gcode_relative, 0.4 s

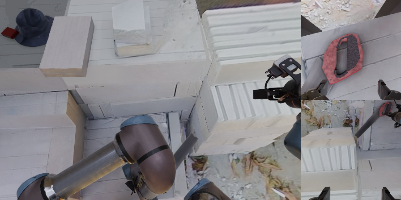R 378 -385 926, 47 -2 -88, 2 100 -1, 88. L 297 -37 144, -5 0 -100, 24 97 -1, 87. Camera 69 1 1480, 47 -3 -88, -4 -100 2

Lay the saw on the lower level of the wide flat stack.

T2 G91 G1 X-2.1 Y1.7 Z-2.7 A0.2 B0.1 C0.0 S87.1
